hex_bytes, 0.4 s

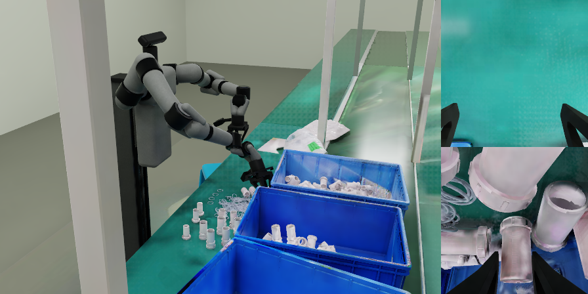R 183 806 1686, 33 84 -44, 80 1 61, 28. L 77 708 1989, 1 100 -1, 32 1 95, 89. Camera 848, 0 34 94, 100 0 0

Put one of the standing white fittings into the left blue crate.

7EC8067E77F87F97F4DA0800800800800800800032
